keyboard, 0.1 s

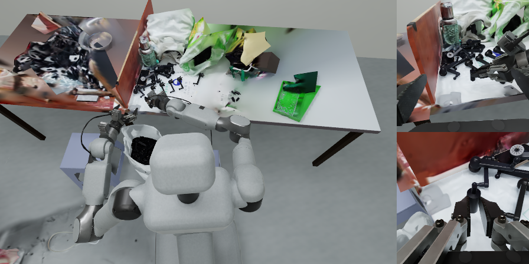R -342 1075 821, -66 50 56, 65 1 76, 16. L -397 960 688, 21 24 95, 98 0 -22, 100. Camera 1136, -2 88 48, 100 2 0

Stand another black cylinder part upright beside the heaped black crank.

R> f7 x16
